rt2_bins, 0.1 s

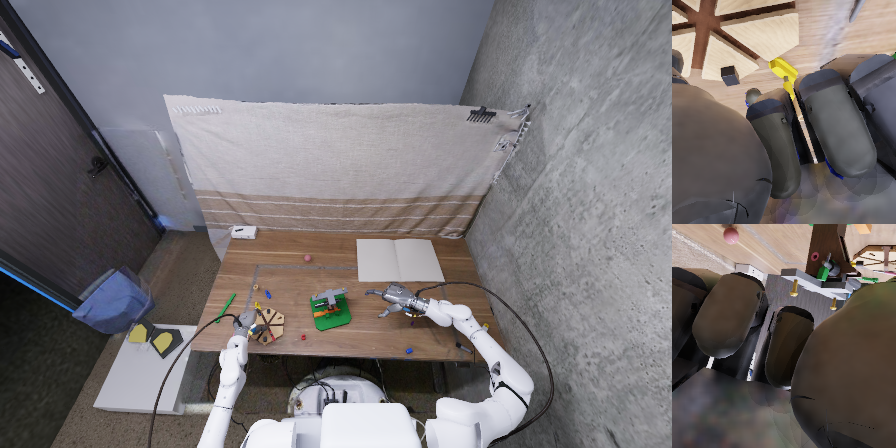R 494 -122 197, -6 72 -69, -79 -46 -41, 93, tips -25 -114 238, -29 -220 238, 4 -138 136, 28 -137 128, 36 -151 114. L 468 393 78, 15 -19 -97, 84 54 2, 55, tips -61 136 223, -59 201 224, -24 140 124, -1 144 121, 16 150 113. Camera -42 73 1317, 67 -2 -74, -2 -100 1

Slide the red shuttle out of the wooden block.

0 128 128 128 128 128 128 1 128 128 128 128 128 128 128 128 128 128 128 128 128 128 128 119 125 129 124 124 128 99 128 128 128 128 128 128 128 128 128 128 128 128 128 128 128
